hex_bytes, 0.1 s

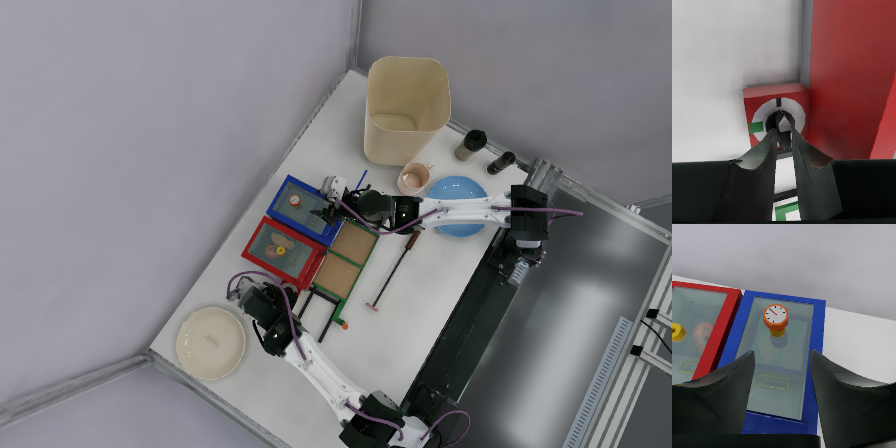R -53 809 209, -92 24 30, 31 0 95, 51. L -148 931 -34, -24 89 40, 45 -26 85, 13. Camera 986, 0 98 18, 100 0 0

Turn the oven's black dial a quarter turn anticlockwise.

80E8047DA8008008006558008038048098037D3FFF
